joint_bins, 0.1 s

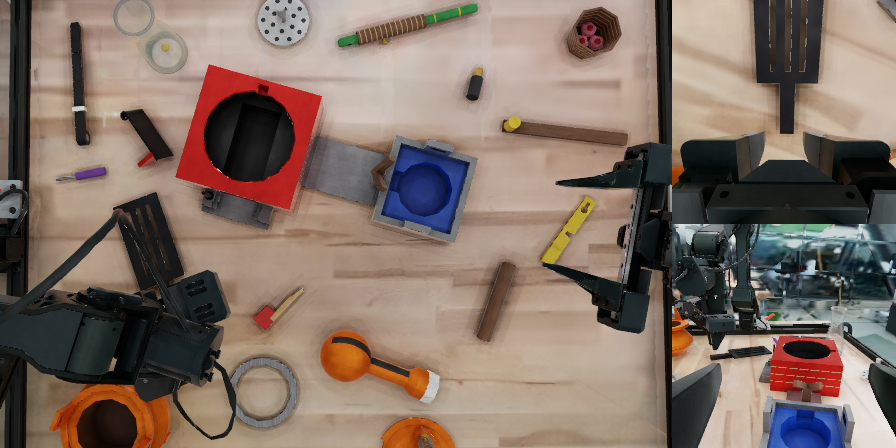R joints 9 3 2 0 17 -2, 19 -221 205, 17 99 0, 98 -17 4, 80. L joints -17 90 51 -51 3 52, -88 228 49, -5 -2 -100, 35 -94 0, 35. Camera -4 4 865, 4 1 -100, -1 -100 -1

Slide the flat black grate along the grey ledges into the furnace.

128 128 128 128 128 128 255 128 128 128 128 128 128 111
